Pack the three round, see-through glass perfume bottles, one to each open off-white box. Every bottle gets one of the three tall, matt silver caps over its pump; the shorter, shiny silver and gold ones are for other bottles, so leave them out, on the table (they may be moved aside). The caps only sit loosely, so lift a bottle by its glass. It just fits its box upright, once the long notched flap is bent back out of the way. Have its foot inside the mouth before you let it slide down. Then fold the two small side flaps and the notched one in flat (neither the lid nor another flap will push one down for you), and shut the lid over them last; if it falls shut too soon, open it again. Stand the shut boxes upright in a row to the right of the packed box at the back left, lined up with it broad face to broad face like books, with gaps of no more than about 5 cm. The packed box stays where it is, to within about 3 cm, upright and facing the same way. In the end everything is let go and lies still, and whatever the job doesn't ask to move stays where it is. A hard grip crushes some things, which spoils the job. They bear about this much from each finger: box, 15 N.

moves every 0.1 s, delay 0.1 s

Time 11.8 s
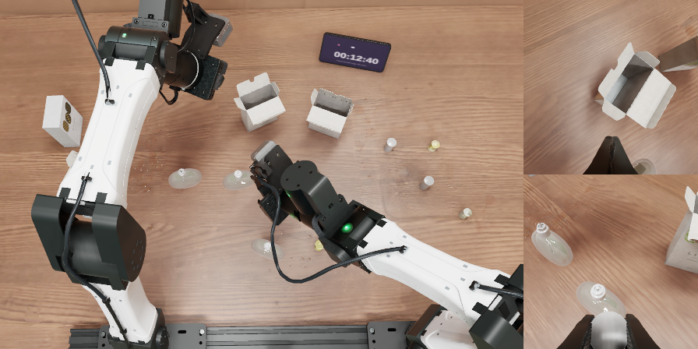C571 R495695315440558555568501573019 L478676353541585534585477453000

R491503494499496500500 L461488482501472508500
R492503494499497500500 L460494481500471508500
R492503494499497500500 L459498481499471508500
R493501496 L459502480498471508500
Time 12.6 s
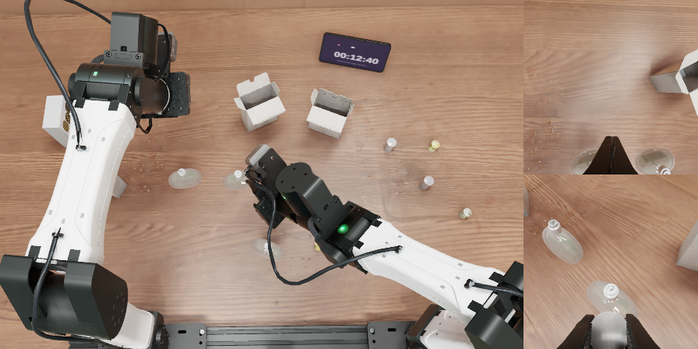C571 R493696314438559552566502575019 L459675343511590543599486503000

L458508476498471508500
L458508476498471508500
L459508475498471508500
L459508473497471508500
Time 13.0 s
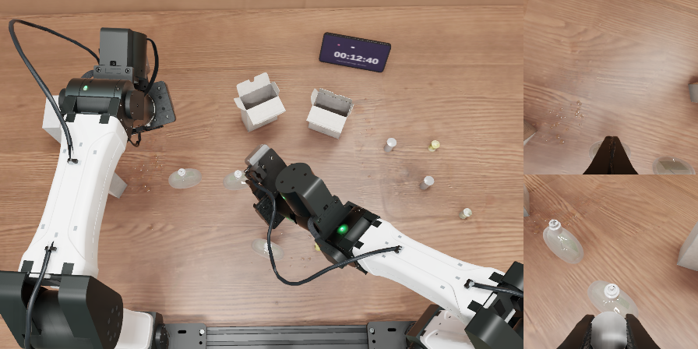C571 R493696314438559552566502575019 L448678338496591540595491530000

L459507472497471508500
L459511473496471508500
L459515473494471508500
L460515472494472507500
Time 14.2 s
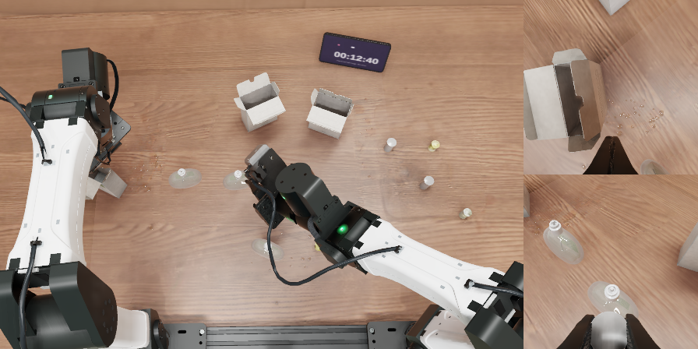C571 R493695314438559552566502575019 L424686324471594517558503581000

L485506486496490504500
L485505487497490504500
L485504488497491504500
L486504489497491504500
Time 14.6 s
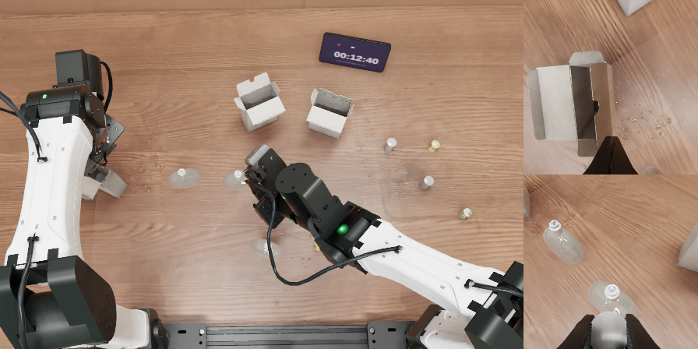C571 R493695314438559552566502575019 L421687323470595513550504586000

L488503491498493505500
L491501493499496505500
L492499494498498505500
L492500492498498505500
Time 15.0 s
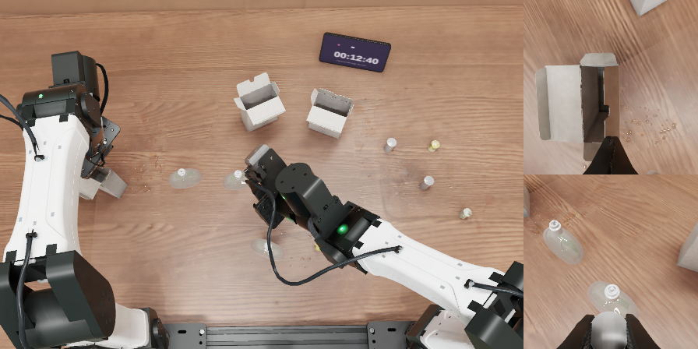C571 R493695314438559552566502575019 L420688322471595510546505589000

L492499494498498506500
L493499494498498505500
L494499494499499505500
L496500496499500503500
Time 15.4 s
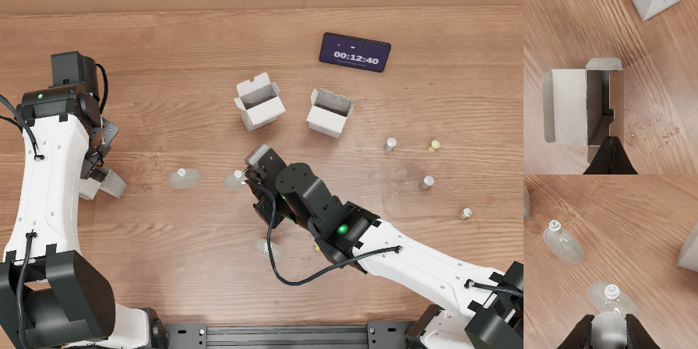C571 R493695314438559552566502575019 L418688321468594509545506589000

L498501495
L500501496
L501500497
hold
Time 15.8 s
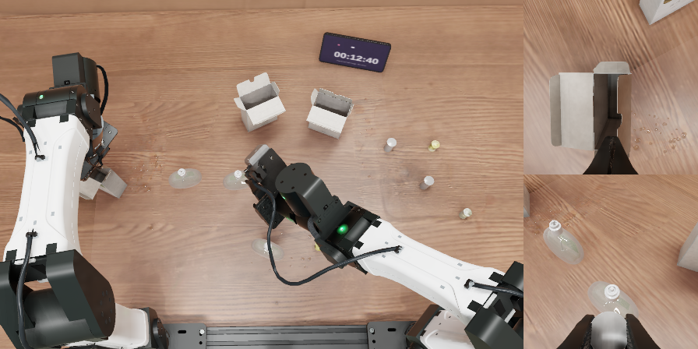C571 R493695314438559552566502575019 L417688320466594508544509589000

hold
hold
hold
hold
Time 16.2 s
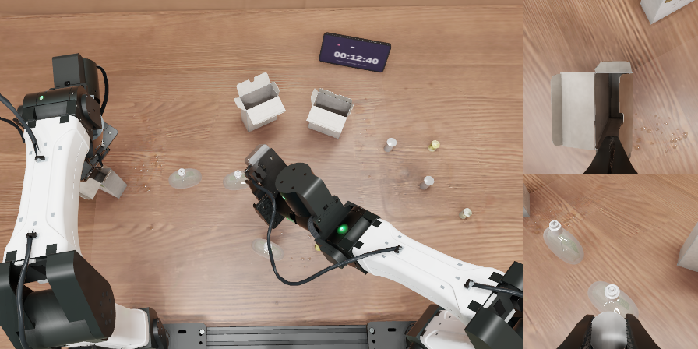C571 R493695314438559552566502575019 L417688320466594508544509589000

hold
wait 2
R492501508 L493509499499501499500
R483501516 L486517497498502499500
R479503520 L485522498498503499500
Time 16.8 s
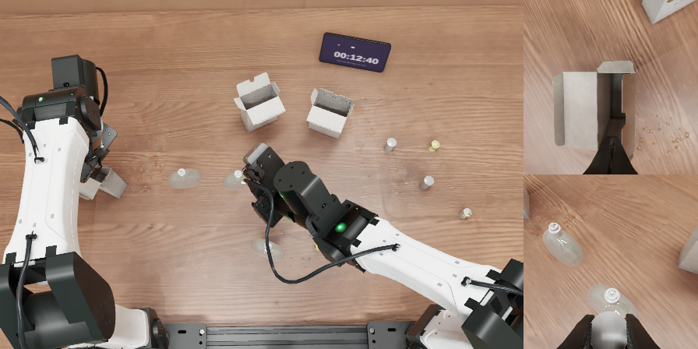C571 R491695315438559552566502576019 L416689319466594507544509589000

R480504519 L490522500498503499500
R488509512 L497520503500502499500
R495514506 L500519506
R500513501 L504518504500501497500
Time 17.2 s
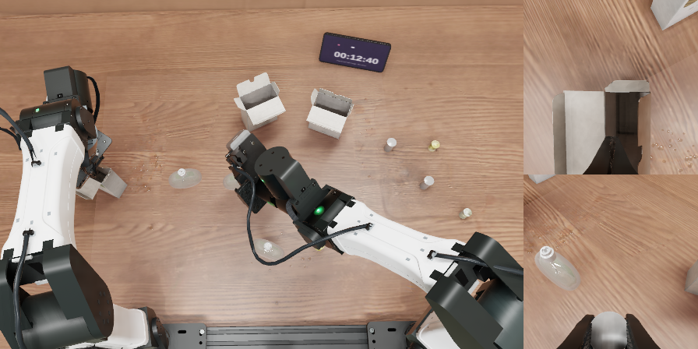C571 R485697321437558553565502576019 L413695319465593508545509589000

R503510499 L508517503499502496500
R504508498 L504511502499501497500
R504507498 L499503504500500499500
R504507498 L498502505
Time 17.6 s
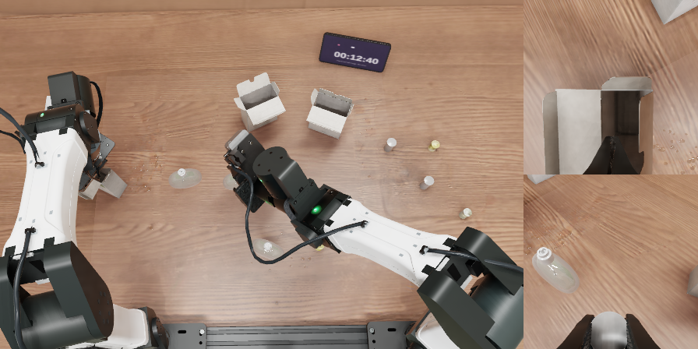C571 R484698322437557553565502576019 L414697318466594508545509589000

R504507498 L498502505
R504507498 L498502505
R504507498 L498502505
R504507498 L498510505500499500500
R504506498 L498516505499499500500
R503504499 L499518502
R502502500 L498520497495499501500
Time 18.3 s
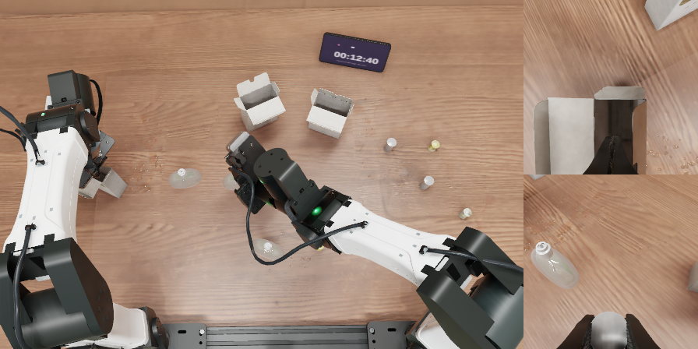C571 R485699321438558552565502576019 L413699320466593510545507589000

L496518497495499502500
L496515496496499503500
L495511498492499505500
L493509500489499507500
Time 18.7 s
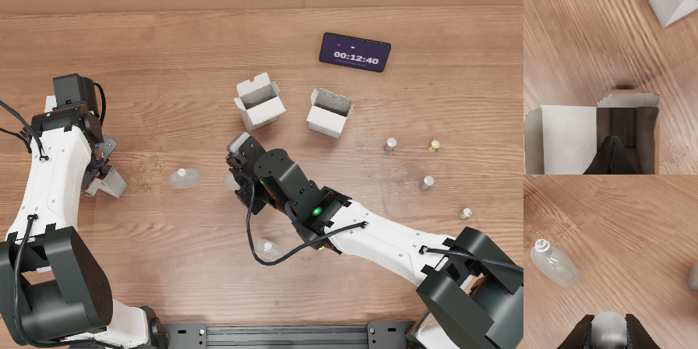C571 R485700321438559552565502576019 L412702320465593507545510589000

L493506505489499507500
L494501508491500508500
L496500508491500507500
L498501506491501506500
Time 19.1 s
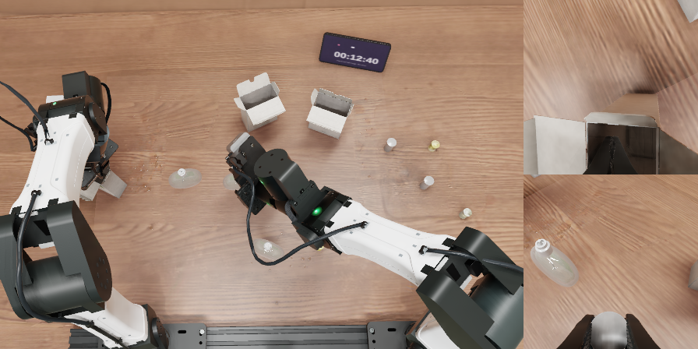C571 R485700321438559552565502576019 L410706319461592494544524586000

L498501507495500505500
L498498507499500504500
L499497507501500503500
L499497507501499503500
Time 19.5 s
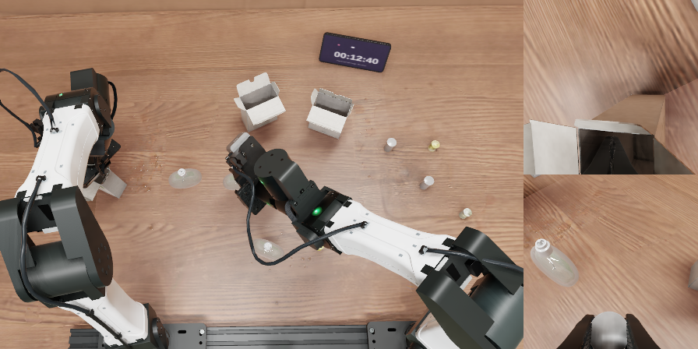C571 R485700321438559552565502576019 L410707319458590488544531584000

L500497507
L500498505
L500500502
L500500501
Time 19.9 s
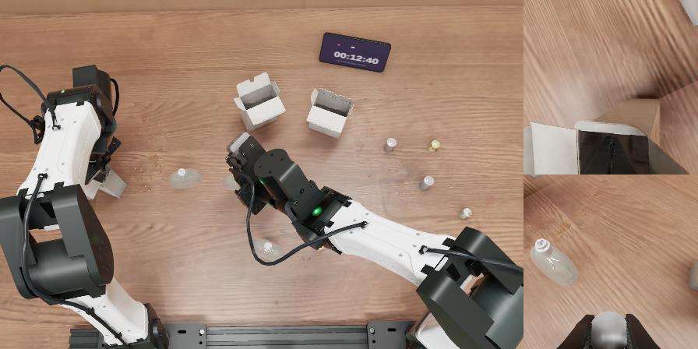C571 R485700321438559552565502576019 L410706320456589489543531585000

hold
hold
hold
hold
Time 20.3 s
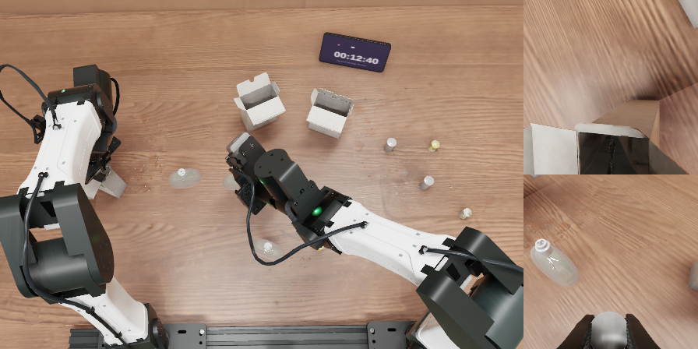C571 R485700321438559552565502576019 L410706320456589489542532585000

R500505500 L505489502
R500510499 L510477504502501500500
R500510499 L508480506504500500500
R501511499 L507478504503500500500
R500508500 L506475501
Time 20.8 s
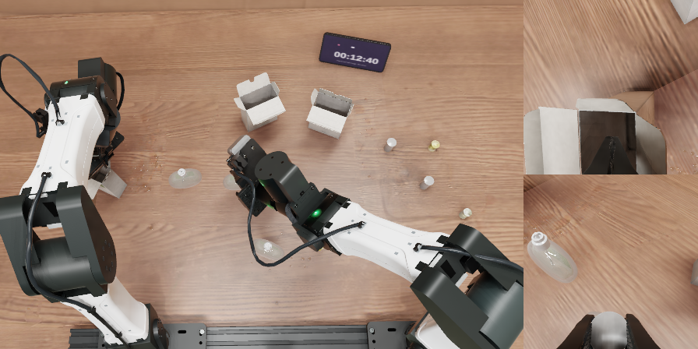C571 R485702321438559552565502576019 L412702321456589488543533584000

R500507500 L506477504503499500500
R500507500 L504479504504499500500
R500506501 L501480501503499500500
R500505501 L500481500
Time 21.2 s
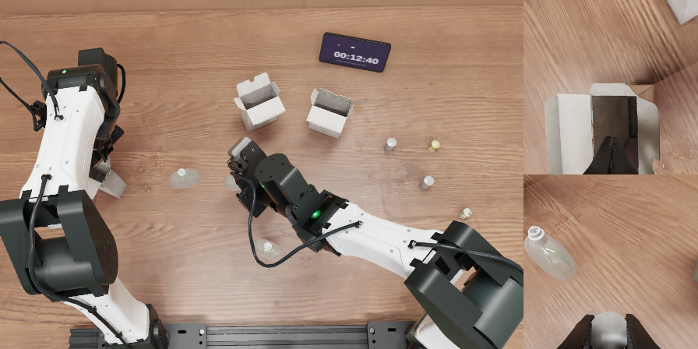C571 R485704321438558552565502576019 L414696321456589487543534584000

R500504501 L500483501503500500500
R500504501 L500485500
R500503501 L500485500
R500503500 L501484500
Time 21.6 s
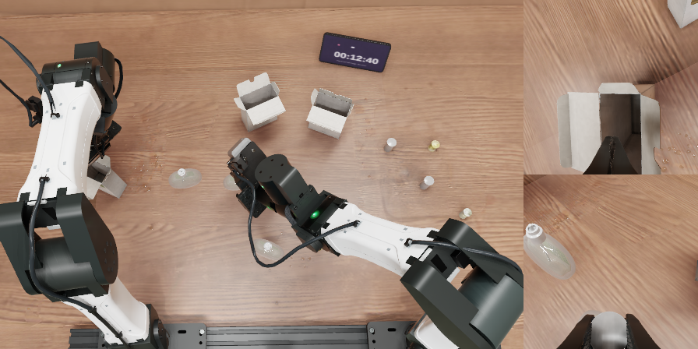C571 R485705321438558552565502576019 L414693322456589487543534584000

R499503500 L501484500
R499503500 L501487500
R500502501 L500490500
L500492500
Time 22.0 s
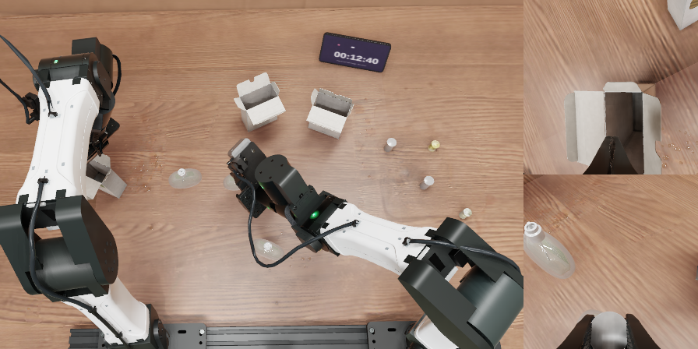C571 R485705321438559552565502576019 L414690322456589487543534584000

L500492499
L501492499
L501492499
L500492499
L500493499
L500496500
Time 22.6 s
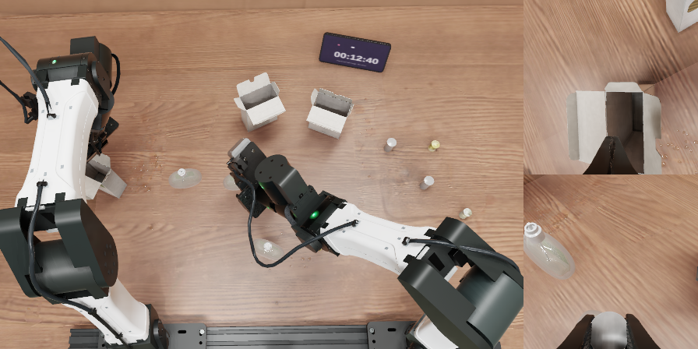C571 R485705321438558552565502576019 L414689322456589488543532584000

hold
hold
hold
R500501500500500500521 L509500499499508497514
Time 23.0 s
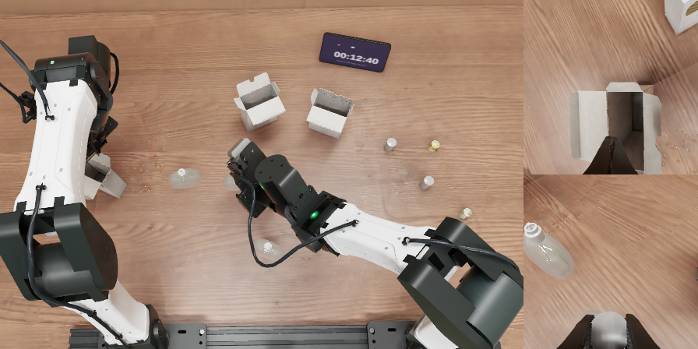C571 R485706321438558552565502576019 L414688322455589489543532585000

R500502500500500500521 L517499499499516495507
R501485501501500501512 L522499498499521495500
R502467502503500502500 L523503495498522494500
R501451503504500504500 L521508494495521495500
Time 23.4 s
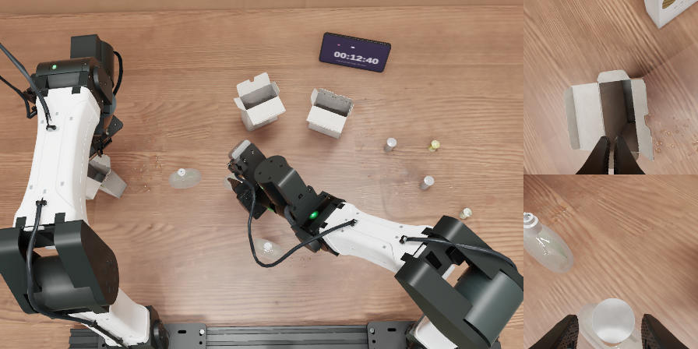C571 R486708320440562551566502576039 L418685322457590498554528580005

R510445504504505506500 L521509494495522495507
R522451504502510505500 L522508495495523495507
R524463504501512504500 L519507494496520495500
R531475501499514503500 L518507495496519495505
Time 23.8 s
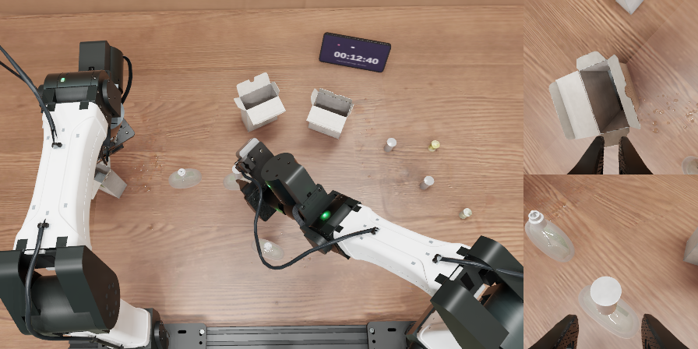C571 R491701318442564551568503573039 L424684322461592506569525567011

R538486496497515502500 L517509495496518496500
R545491494496516501500 L519509496496519496500
R532487498498513502500 L515510495496515497500
R531487498499513502500 L514510495496515497500
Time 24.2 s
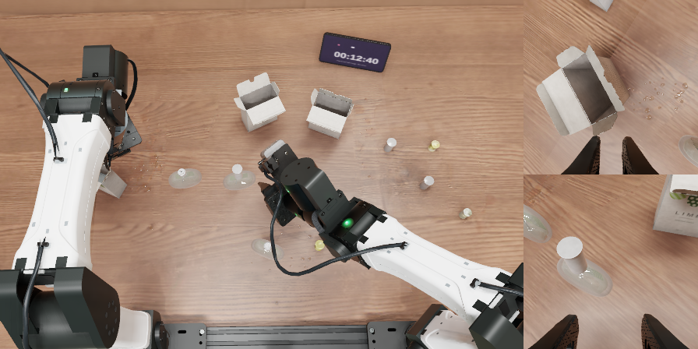C571 R502700315450568553576505564039 L428682322465593513580523555015

R536490496498514502500 L515510495496516497500
R544492494496515501500 L518510496496518496500
R532489498498512502500 L515510496496515497500
R530490498498512502500 L516511496496515497508
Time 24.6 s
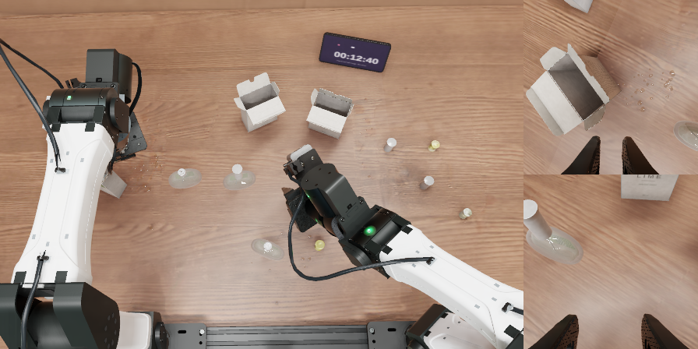C571 R513701312458573554583507555039 L432681321469593518587521544015

R535493495496512502500 L517511496497517496508
R541495493495513502500 L519511496497518496500
R541493496496513502505 L520510495497519496505
R540494498496512501505 L520511495497520496500
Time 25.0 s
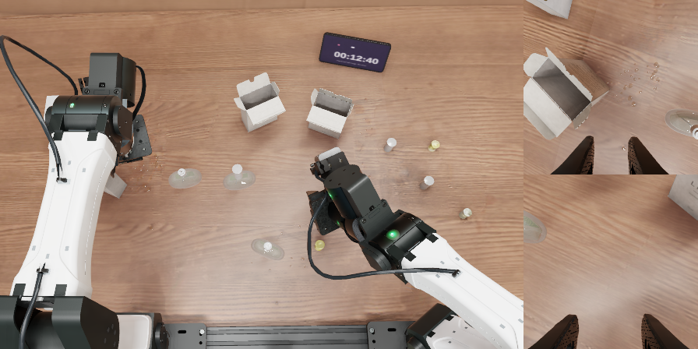C571 R526702310467578553590508543040 L436681321474594522593519531024

R541496499496512500500 L520512495497520496500
R540493502496512500500 L521512495497521496500
R540491505497512500500 L522513496496521496500
R538488508498511501500 L522513496496521496500
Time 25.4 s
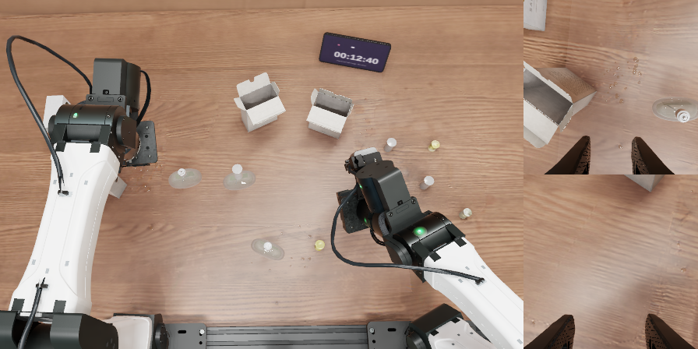C571 R541703310479584550596508527043 L441680321481594528598516515027

R537488511498509500500 L521513496497520496508
R536489513498509500500 L521513495497520496508
R535489516498508499500 L521512494497520496500
R524491514499505499500 L517513495497516496500
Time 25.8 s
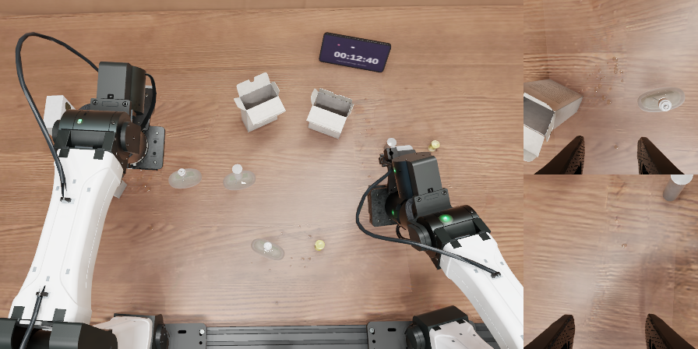C571 R555705311488588545599508511043 L445680321488594530599513497034

R525490514499505499500 L517513495497516496505
R530489516499506499500 L519513495497517496505
R538489518498508498500 L521512495497519496500
R526489516500505498500 L517512496497515496500
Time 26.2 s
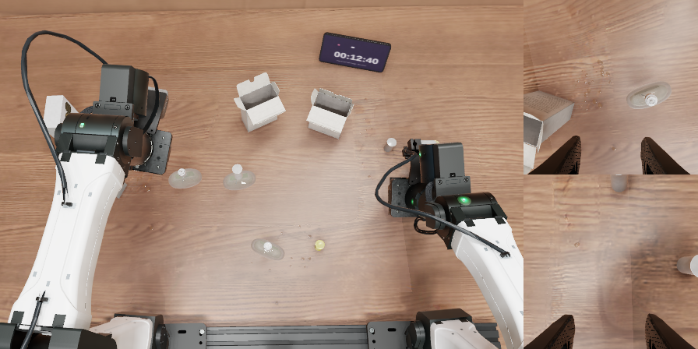C571 R566707313494592539600506500043 L449681321494595532598511484039

R527491514499505498500 L517513495498516496500
R532492514498507498500 L519513495498517496500
R541494515497510497500 L521513494498519496500
R528492513499506497500 L517512495497515496500
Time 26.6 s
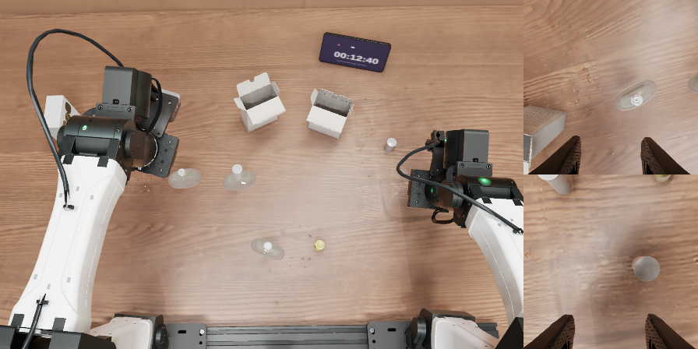C571 R577709315500594533599504489043 L453681321501594533595509471039

R515489511502502497500 L519518495496518496508
R506487509503499498500 L523522496495522495508
R505487509504499498500 L528525495495527494506
R505487509504499498500 L529526494495529494500
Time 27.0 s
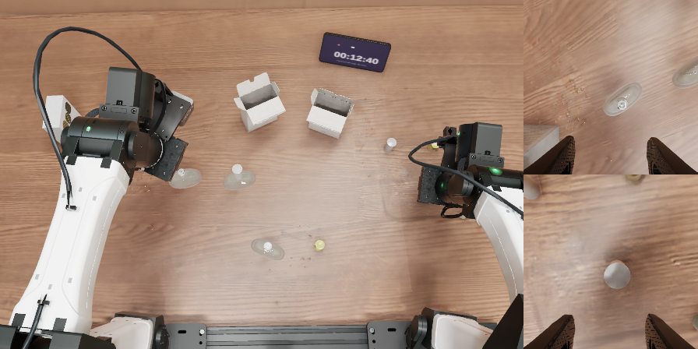C571 R581709316501595530599503486043 L457681321509594533589507456046

R504487509504500498500 L529528493495530494500
R503489507503500499500 L529528493496530493500
R503493504 L529529493496530493505
R502496502 L529529492496530493505
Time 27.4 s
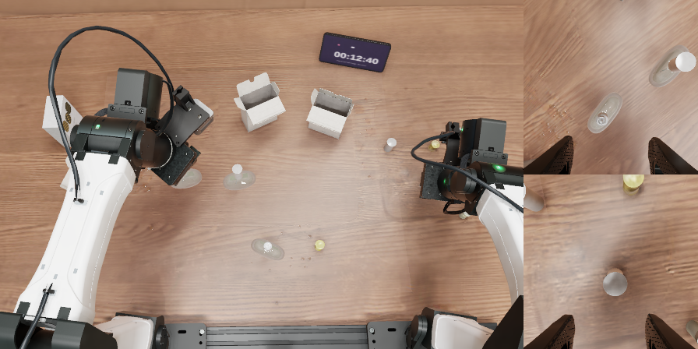C571 R581707318502595532599503486043 L464684321521593529575504434049

R501497501 L529529491496530493500
R500498501 L528528491496529493500
L522525492496523494500
L520522494497520494500
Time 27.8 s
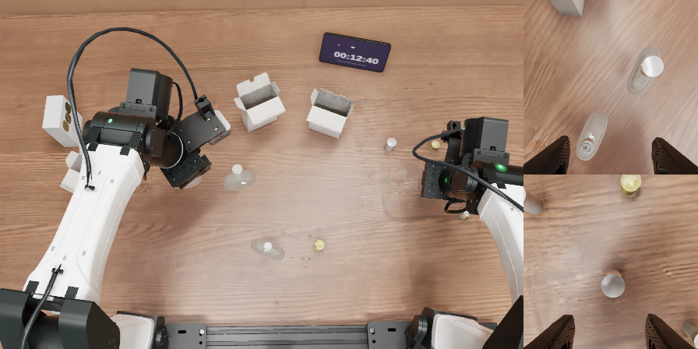C571 R582707318502595532599503486043 L470688320531592523556501417052

L519519495498519494500
L519518495498518494500
L518516496498516494500
L517516496498516495506
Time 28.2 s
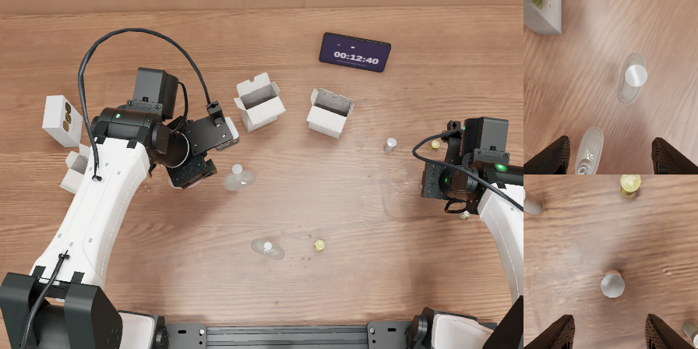C571 R582707318502595532599503486043 L473690320537591519543501410052

L516516496498516495506
L516515496499516496500
L514513496499514496500
L512510497498510496500
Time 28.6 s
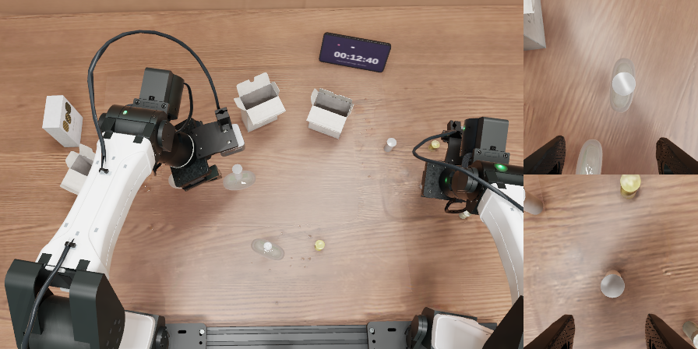C571 R582707318502595532599503486043 L476692319540591514531501405057

L509509498498507496500
L508509498497505496500
L508508498497504496500
L508508498497503497500
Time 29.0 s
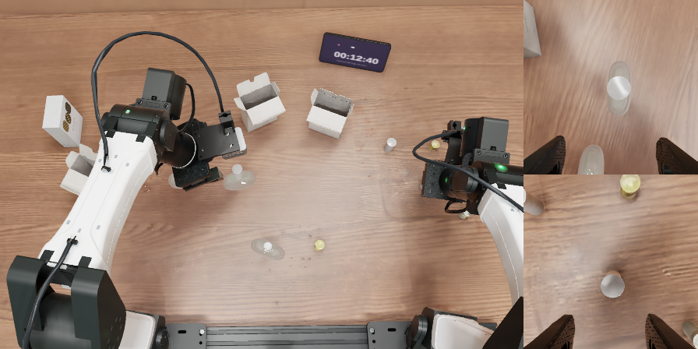C571 R582707318502594533599503486043 L477693319541590513526501404057

L506506499498502497500
L504503499
L502503499
L501503499
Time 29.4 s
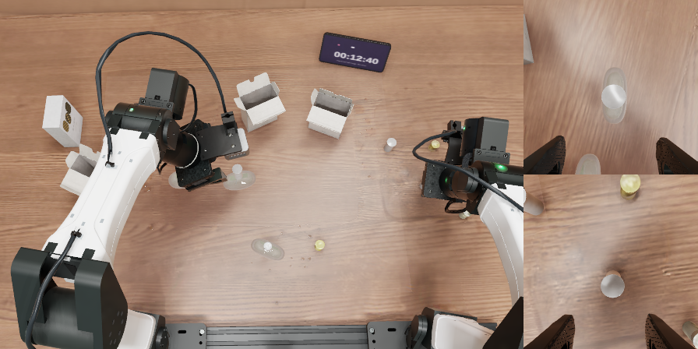C571 R582707318502594533599503486043 L479694319544589510524499403057

L500503498
L499503498
L499503498
L499503498
L499503498
L499503498
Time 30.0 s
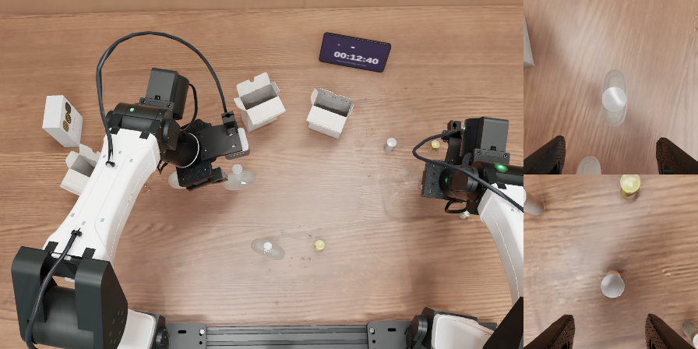C571 R582707318502594533599503486043 L479694319545589510524499403057

L499502499
hold
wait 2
R501515502 L506513499498500501500
R502529505499500500500 L513527499497501502500
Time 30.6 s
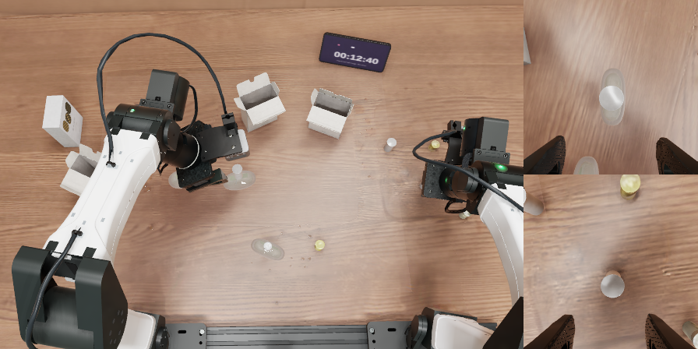C571 R582706319502594534599503486043 L479695319545589510524499403057

R501534499495500500500 L512527497496501502500
R499545488490500501495 L509527496496499502500
R499541488492500501495 L507523500499498502500
R499538489493500501500 L507523500499498502500
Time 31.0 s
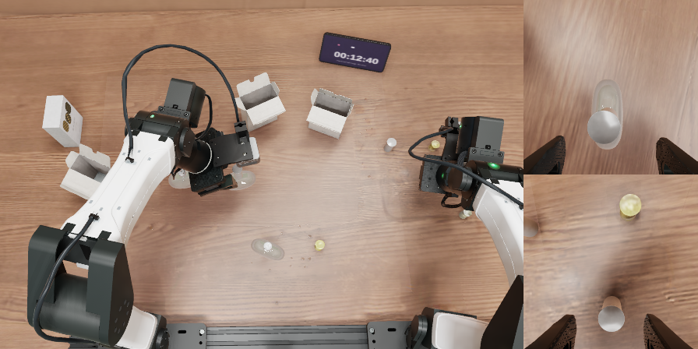C571 R583711323503593538599502486040 L483704319545589508521498402057

R498533488492500501500 L505522498498498502500
R499527488493500501500 L503518499
R499523489494500501500 L502514499
R499522489494500501500 L501512500
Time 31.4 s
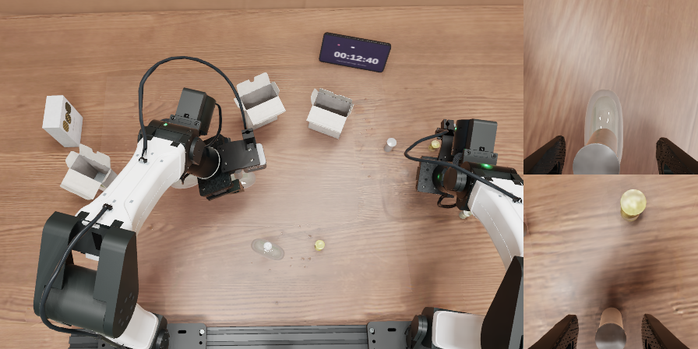C571 R583715324503593538599502486039 L486710319545589507522497402057

R498522488494500501500 L501510500499499501500
R498522487494500501500 L500509500
R498521486494500501500 L500508501500500501495
R498521485493500501500 L501507504501500501495
